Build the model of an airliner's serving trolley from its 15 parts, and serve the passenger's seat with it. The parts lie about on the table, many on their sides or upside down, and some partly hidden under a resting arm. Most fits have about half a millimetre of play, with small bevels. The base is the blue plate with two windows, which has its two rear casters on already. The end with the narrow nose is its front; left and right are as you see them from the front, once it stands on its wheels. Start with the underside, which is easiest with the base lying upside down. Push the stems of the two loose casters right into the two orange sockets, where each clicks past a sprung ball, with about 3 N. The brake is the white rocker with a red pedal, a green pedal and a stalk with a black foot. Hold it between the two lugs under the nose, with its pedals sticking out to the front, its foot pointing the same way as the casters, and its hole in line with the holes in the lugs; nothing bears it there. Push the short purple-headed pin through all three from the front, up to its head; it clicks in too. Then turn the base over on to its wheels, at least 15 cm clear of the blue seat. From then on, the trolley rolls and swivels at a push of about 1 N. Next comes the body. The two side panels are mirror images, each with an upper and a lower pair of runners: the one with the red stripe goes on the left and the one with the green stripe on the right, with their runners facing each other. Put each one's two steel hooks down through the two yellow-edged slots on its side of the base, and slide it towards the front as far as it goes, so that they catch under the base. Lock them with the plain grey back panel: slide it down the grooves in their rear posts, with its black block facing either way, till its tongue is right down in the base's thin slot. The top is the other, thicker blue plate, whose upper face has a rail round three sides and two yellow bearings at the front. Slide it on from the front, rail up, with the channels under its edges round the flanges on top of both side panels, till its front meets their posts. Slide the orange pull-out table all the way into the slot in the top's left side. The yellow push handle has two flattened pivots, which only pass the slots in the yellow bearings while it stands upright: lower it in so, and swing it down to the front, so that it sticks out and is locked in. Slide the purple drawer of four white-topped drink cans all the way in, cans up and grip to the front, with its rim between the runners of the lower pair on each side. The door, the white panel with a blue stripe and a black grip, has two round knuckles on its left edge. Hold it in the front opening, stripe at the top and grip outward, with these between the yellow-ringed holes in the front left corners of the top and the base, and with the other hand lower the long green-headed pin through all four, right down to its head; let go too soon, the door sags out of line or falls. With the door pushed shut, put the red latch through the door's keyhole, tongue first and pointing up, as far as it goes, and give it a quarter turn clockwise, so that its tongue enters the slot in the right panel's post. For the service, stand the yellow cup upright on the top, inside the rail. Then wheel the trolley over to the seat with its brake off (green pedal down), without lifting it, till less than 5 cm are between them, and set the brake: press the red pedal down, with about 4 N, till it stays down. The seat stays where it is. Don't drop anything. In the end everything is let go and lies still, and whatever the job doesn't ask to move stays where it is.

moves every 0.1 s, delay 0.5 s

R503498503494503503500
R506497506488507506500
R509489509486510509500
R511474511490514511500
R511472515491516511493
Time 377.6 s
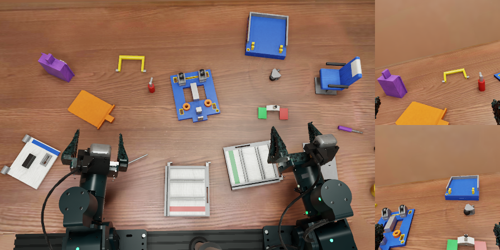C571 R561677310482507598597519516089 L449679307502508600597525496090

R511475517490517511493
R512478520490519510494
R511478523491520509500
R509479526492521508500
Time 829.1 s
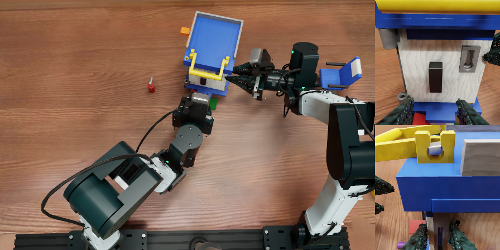C571 R527689350405518524524500597017 L509693338524517596597500476033

L477506486488489485500
L477505485488488482500
L476506486487487481500
L475508486487486480500
L475506486488485479500
L474507486488485480500
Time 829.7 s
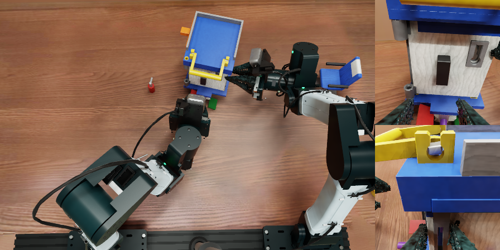C571 R527689350405518524524500597017 L505694336520521596598495480033

L474508487487485480500
L475507487488485480500
L474507487488484479500
L475509486487485479500
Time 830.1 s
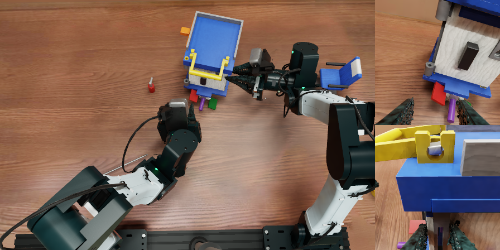C571 R527689350405518524524500597017 L498695331513533594597477495033

L476509486487486479500
L478510486487486479500
L479510486486487480500
L479512485486487480500
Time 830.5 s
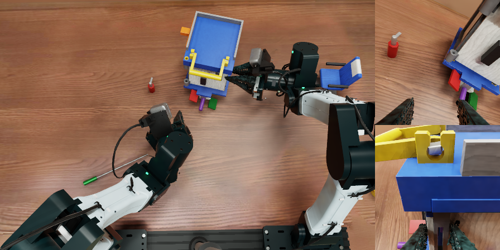C571 R527689350405518524524500597017 L490697325506544590591461513033

L480510485486487480500
L481511484486488480500
L481511484485488480500
L482511484485488480500
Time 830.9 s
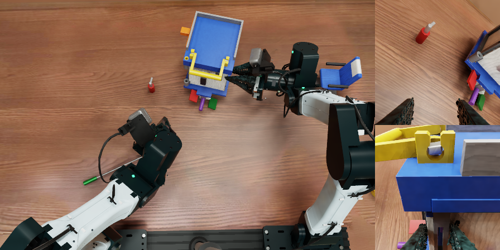C571 R527689350405518524524500597017 L481699320502555584579448533033

L483511483485489480500
L484509484486489480500
L485509484486490480500
L486509483486491480500
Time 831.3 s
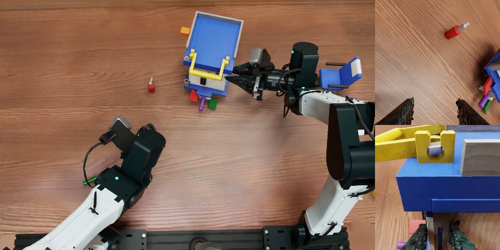C571 R527689350405518524524500597017 L472701315501566575562440551033

L486507483486491480500
L485506483486492480500
L484503484486492480500
L484499485488493480500
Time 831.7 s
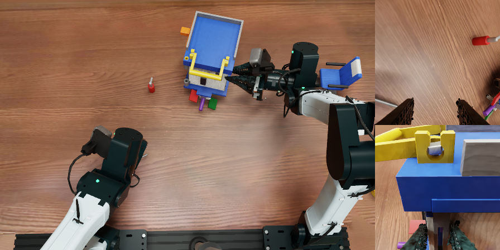C571 R527689350405518524524500597017 L464703309503576565541439568033

L483494488490494480500
L482493489491495480500
L480494489491495480500
L479493490493496481500
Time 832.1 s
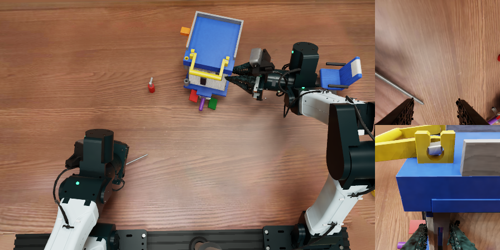C571 R527689350405518524524500597017 L455708302508585553517447583033

L477493491494496482500
L476493491494496483500
L474493491494495483500
L473494490494495484500
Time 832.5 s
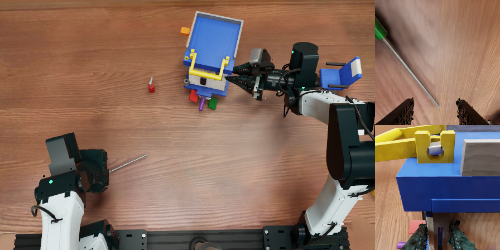C571 R527689350405518524524500597017 L445709294517590540493460591033

L480495496498498489500
L482496498499498491500
L483496497498497490500
L482496496497496490500
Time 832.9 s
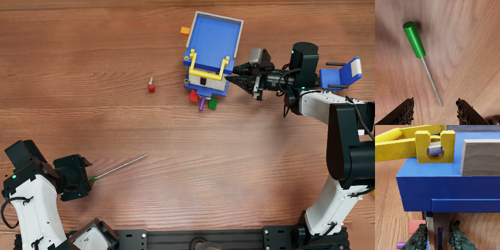C571 R527689350405518524524500597017 L437710288530590531474477594033

L484497497497497492500
L488500499498498494500
L492504500498498494500
L495506500498498494500
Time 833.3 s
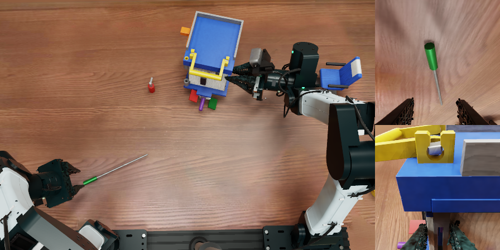C571 R527689350405518524524500597017 L430709284539588527465488593033

L495506500498498495500
L494506501498498496500
L493507501498497496500
L494505501499498496500
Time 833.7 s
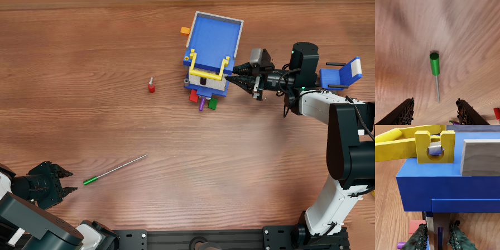C571 R527689350405518524524500597017 L426710282544586525460494591033

L494503502499498497500
L495501503
L494500503
L494500503
